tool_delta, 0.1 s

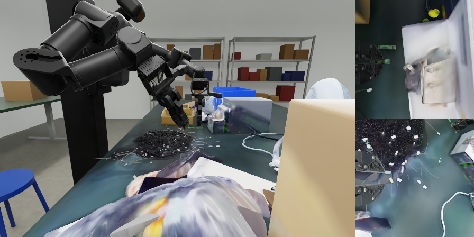R 26 190 672, 42 85 33, 64 -1 -77, 22. L 127 288 1030, 0 100 0, -3 0 -100, 8. Camera 323, 0 24 97, 100 0 0

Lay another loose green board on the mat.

R499497503501499498499 L501503509500500501495
